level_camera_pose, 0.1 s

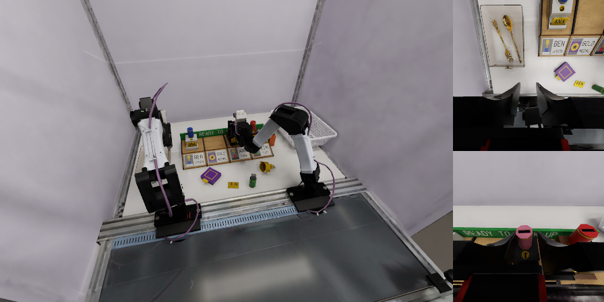R 42 631 898, -22 0 98, 98 0 22, 50. L -271 529 599, -11 82 57, 98 0 20, 38. Camera 756, 0 68 74, 100 0 0
R511658474478500598598500522050 L432632400489582557598500520038

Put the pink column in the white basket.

R510658475476502597597500524050
